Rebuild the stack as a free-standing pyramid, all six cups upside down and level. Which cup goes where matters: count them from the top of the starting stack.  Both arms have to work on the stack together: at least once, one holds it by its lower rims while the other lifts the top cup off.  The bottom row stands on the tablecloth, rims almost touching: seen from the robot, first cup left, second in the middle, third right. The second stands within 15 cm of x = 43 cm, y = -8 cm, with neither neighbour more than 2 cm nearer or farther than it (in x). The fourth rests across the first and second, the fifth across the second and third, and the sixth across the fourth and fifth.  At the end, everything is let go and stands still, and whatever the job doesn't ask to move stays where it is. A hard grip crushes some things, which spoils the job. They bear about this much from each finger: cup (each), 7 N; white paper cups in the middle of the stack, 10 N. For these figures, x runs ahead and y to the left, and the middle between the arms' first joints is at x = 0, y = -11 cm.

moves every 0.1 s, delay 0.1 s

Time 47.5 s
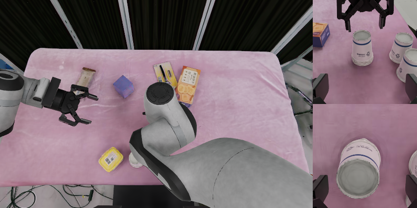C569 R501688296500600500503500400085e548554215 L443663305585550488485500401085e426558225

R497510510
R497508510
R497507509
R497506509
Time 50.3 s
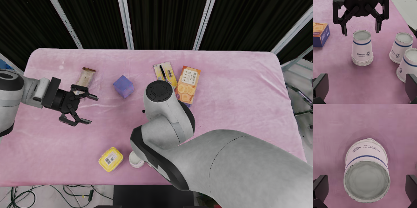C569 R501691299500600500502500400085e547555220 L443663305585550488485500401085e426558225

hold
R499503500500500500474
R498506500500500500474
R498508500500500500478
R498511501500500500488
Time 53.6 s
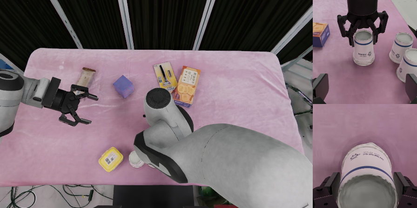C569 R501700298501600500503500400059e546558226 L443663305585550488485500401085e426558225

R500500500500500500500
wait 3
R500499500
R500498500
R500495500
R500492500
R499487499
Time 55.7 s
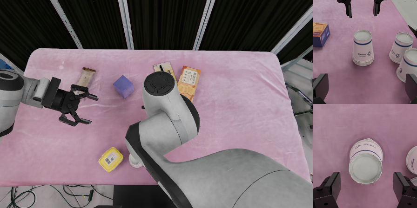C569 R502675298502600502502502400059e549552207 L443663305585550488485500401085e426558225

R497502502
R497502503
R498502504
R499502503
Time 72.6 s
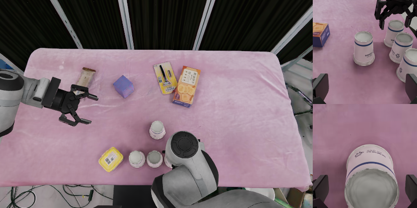C569 R519699268502600500501500400084e550550199 L443663305585550488485500401085e426558225

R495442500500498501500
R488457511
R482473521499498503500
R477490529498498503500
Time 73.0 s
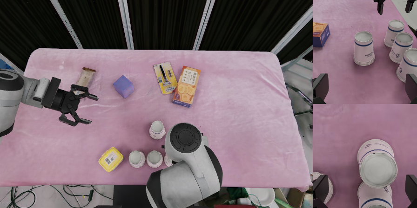C569 R518684271503600503501503400084e553550186 L443663305585550488485500401085e426558225

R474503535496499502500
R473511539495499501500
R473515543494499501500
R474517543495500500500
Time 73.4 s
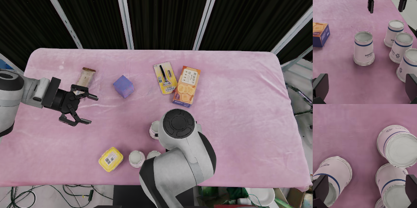C569 R511681281501600505503505400084e552550192 L443663305585550488485500401085e426558225

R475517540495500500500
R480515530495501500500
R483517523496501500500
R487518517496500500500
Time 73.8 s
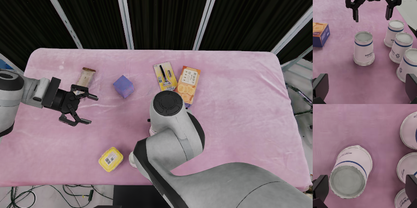C569 R505683292500600503503503400084e549551206 L443663305585550488485500401085e426558225

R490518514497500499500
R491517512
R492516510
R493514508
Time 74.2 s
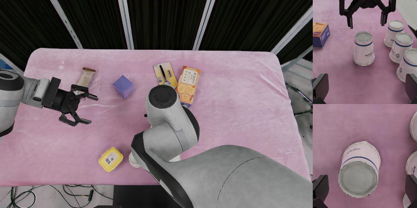C569 R503686295500600502503502400084e548553212 L443663305585550488485500401085e426558225

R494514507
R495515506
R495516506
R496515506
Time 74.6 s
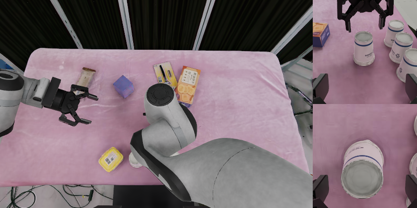C569 R502688297501600501503501400084e548554216 L443663305585550488485500401085e426558225

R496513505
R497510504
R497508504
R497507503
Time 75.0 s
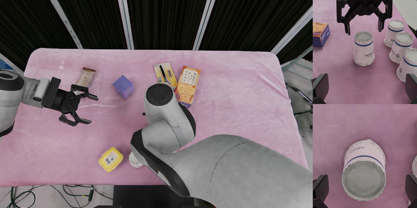C569 R501690297501600501503501400084e547555218 L443663305585550488485500401085e426558225

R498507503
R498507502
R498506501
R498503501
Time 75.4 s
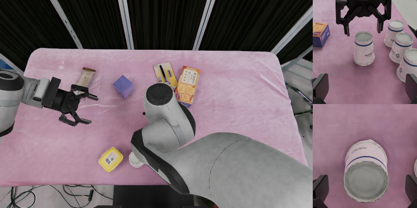C569 R501691298500600500503500400084e547555219 L443663305585550488485500401085e426558225

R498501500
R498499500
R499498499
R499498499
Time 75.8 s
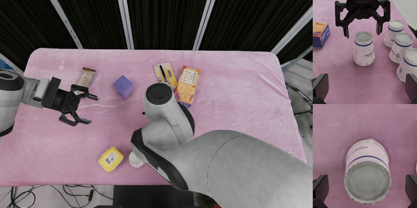C569 R501692298500600500503500400084e547556220 L443663305585550488485500401085e426558225

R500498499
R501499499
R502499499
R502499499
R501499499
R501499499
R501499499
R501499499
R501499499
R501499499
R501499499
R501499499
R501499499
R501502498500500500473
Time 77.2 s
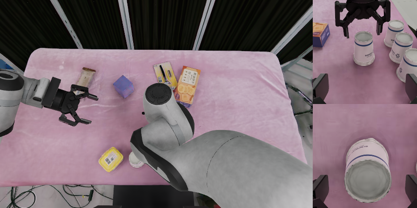C569 R501692298500600500503500400084e547556220 L443663305585550488485500401085e426558225

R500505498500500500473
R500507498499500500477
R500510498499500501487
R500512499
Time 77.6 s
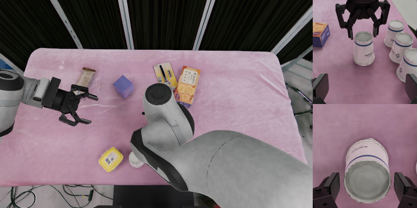C569 R501692298501600500503500400059e547556220 L443663305585550488485500401085e426558225

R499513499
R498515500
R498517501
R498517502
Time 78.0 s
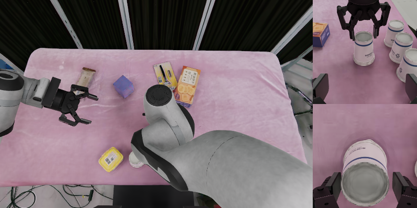C569 R501694297500600500503500400057e547556221 L443663305585550488485500401085e426558225

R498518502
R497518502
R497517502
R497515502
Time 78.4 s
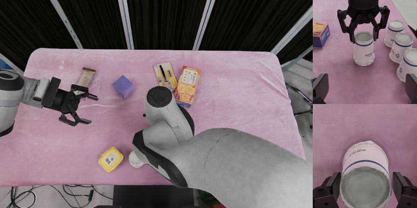C569 R501697297500600500503500400057e546557223 L443663305585550488485500401085e426558225

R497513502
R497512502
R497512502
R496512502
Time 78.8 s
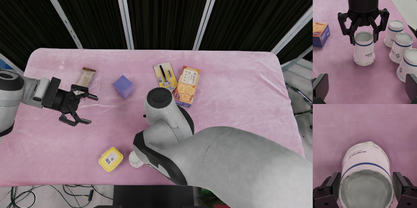C569 R501698297500600500503500400057e546558224 L443663305585550488485500401085e426558225

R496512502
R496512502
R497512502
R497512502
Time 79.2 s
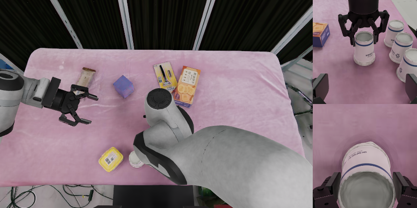C569 R501700297500600500503500400057e546558225 L443663305585551488485500401085e426558225

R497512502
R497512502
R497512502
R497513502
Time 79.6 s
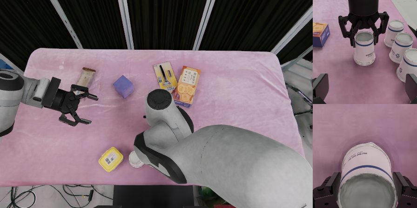C569 R501701297500600500503500400057e546558226 L443663305585551488485500401085e426558225

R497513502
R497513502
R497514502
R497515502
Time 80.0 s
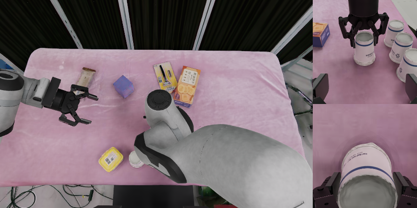C569 R501701297500600500503500400057e545559226 L443663305585551488485500401085e426558225

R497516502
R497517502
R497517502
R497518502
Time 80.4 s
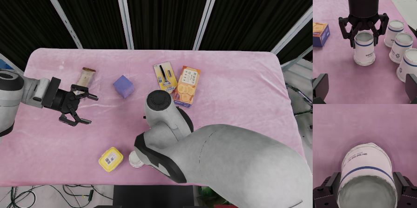C569 R501702297500600500503500400057e545559227 L443663305585551488485500401085e426558225

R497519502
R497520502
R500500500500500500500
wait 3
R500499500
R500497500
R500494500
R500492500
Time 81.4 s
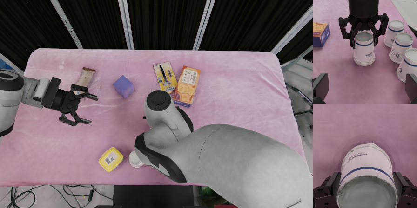C569 R501702298501600501503501400057e545559226 L443663305585551488485500401085e426558225

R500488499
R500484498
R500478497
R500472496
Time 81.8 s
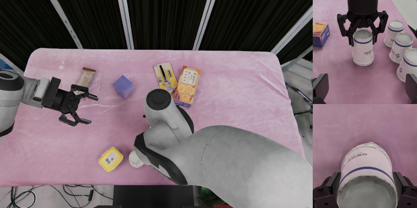C569 R501699299501600502503502400057e546558224 L443663305585551488485500401085e426558225

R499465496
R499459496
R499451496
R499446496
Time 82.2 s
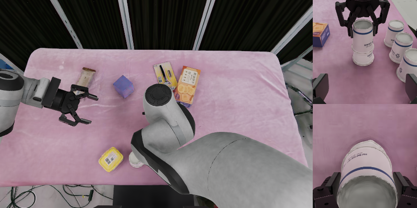C569 R501690298501600502502502400057e547555218 L443663305585551488485500401085e426558225

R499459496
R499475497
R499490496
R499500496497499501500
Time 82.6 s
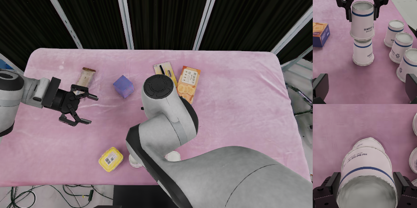C569 R501677298502600503502503400057e549552209 L443663305585551488485500401085e426558225

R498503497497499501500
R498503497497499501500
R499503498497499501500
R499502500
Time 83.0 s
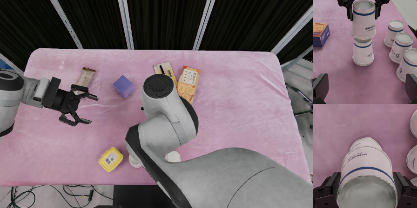C569 R501677297501600502503502400057e549552208 L443663305585551488485500401085e426558225

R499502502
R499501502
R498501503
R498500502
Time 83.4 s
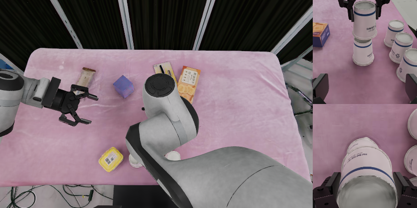C569 R502678297501600500503500400057e549552209 L443663305585551488485500401085e426558225

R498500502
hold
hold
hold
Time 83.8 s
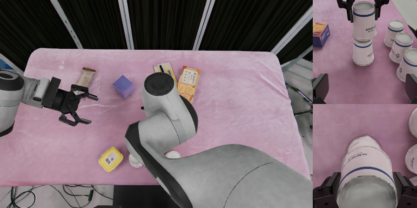C569 R501678298501600500503500400057e549552210 L443663305585551488485500401085e426558225

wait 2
R493499493
R485498486500500499500
R476497475
R471496466500502498500
R470495462500502498500
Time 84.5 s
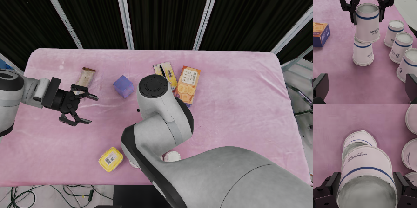C569 R497678294501600499505499400057e548552209 L443663305585551488485500401085e426558225

R479495455501502497500
R488495450501503497500
R497496451502503497500
R504496452502503498500
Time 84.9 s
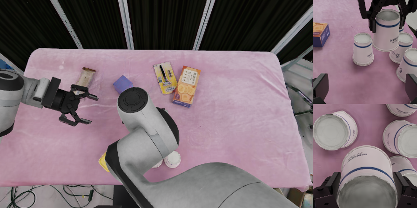C569 R488678283503600497505497400057e546552205 L443663305585551488485500401085e426558225

R508496457503503498500
R510496463503503498500
R510496471503503499500
R509500477503502499500
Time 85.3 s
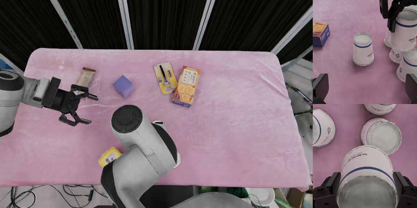C569 R487678273504600496504496400057e547550198 L443663305585551488485500401085e426558225

R508503482503502499500
R507506484503502500500
R505507486503502500500
R504506489503502501500
